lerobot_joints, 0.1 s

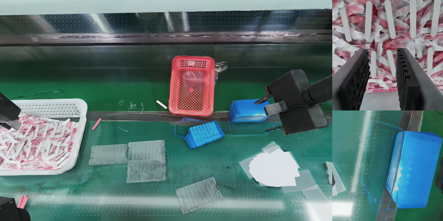R joints -60 50 71 -104 59 97 -76, 524 -358 126, 21 27 -94, 93 22 28, 80. L joints -115 -107 88 -105 20 129 8, 491 418 117, 1 -1 -100, -2 -100 1, 21. Camera 229 -85 619, 53 4 -84, 2 -100 -4
{"right_j1.pos": -60.4, "right_j2.pos": 50.2, "right_j3.pos": 70.7, "right_j4.pos": -104.0, "right_j5.pos": 58.6, "right_j6.pos": 97.3, "right_j7.pos": -76.3, "right_grip.pos": 100, "left_j1.pos": -115.4, "left_j2.pos": -106.9, "left_j3.pos": 88.5, "left_j4.pos": -105.4, "left_j5.pos": 19.9, "left_j6.pos": 129.2, "left_j7.pos": 7.7, "left_grip.pos": 26}

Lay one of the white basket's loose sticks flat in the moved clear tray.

{"right_j1.pos": -60.9, "right_j2.pos": 50.5, "right_j3.pos": 70.3, "right_j4.pos": -103.9, "right_j5.pos": 59.0, "right_j6.pos": 97.6, "right_j7.pos": -76.1, "right_grip.pos": 100, "left_j1.pos": -115.4, "left_j2.pos": -107.0, "left_j3.pos": 88.7, "left_j4.pos": -105.4, "left_j5.pos": 19.8, "left_j6.pos": 129.2, "left_j7.pos": 7.4, "left_grip.pos": 24}
